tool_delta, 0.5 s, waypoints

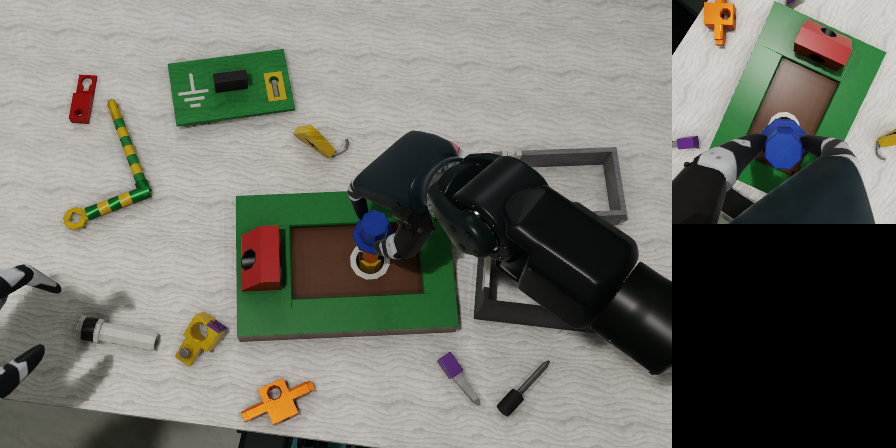R 35 863 298, -26 95 -15, -46 1 89, 26, tips -6 70 200, 0 113 197, -12 80 139, -35 88 135, -57 99 133. L -260 782 188, 62 78 11, 30 -37 88, 47, tips -16 72 180, -7 171 173, 5 111 123, 28 117 119, 51 127 115. Camera 1006, 0 94 33, 100 0 0

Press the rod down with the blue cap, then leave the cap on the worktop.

R488491536504500501474t500500500 L500500500500500500506t500500500i500499500
